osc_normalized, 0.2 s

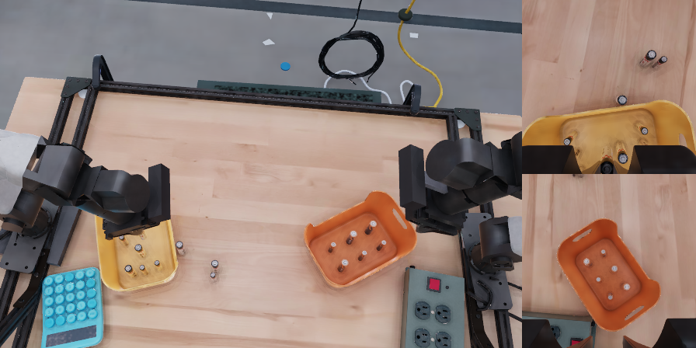R 6 -280 194, 1 46 -89, 100 -3 0, 33. L -16 234 99, 8 -42 -90, -99 -17 0, 11. Camera -307 -7 967, 44 1 -90, 7 -100 2

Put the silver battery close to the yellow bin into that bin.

[0.000, 0.000, 0.000, 0.000, 0.000, 0.000, 0.13, 0.007, 0.022, -0.051, -0.002, -0.004, 0.024, 1.00]
